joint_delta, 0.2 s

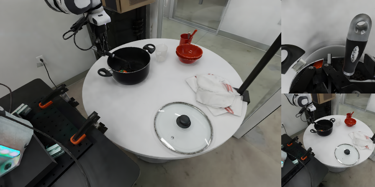R joints 45 42 -20 -119 28 154 59, 520 207 139, -2 -3 -100, 82 57 -4, 58. Camera 127 -382 563, 49 43 -76, 63 -78 -4

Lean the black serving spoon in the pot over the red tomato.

R476516525512525524485501
